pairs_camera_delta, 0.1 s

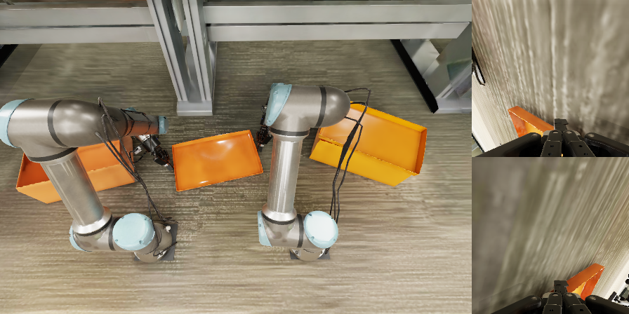R 119 -41 1161, -29 95 12, 35 22 -91, 0. L -316 51 1114, 55 80 24, 3 -30 95, 0. Camera 998, -1 -51 -86

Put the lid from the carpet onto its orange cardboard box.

R: position x=-6 y=+3 z=+1 rotation rx=-0.2 ry=+0.0 rz=+0.0 grip=-1 | L: position x=+5 y=-1 z=+1 rotation rx=-0.1 ry=-0.1 rz=+0.0 grip=-1
